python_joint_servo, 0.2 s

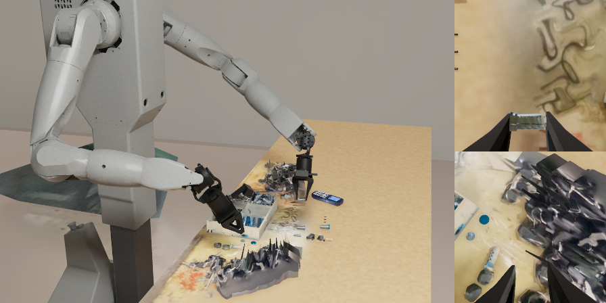R joints -2 -35 16 94 -8 -46 32, 561 -265 109, 45 34 -82, 60 -80 0, 29. L joints 50 32 -78 -59 12 23 50, 653 147 51, 6 -33 -94, -98 -18 0, 31. Torso joints -87. Base. Camera 1058 -1595 874, -35 87 -34, 93 37 0
right.servo_j([-0.028, -0.618, 0.287, 1.632, -0.143, -0.795, 0.558])
right.gripper.move(0.029)
left.servo_j([0.878, 0.561, -1.361, -1.029, 0.212, 0.405, 0.868])
left.gripper.move(0.031)
torso.move(-0.087)
base.move(0.000, 0.000, 0.000)

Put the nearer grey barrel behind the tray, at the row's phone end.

left.servo_j([0.880, 0.520, -1.370, -0.956, 0.207, 0.365, 0.877])
left.gripper.move(0.021)
base.move(0.000, 0.000, -0.001)
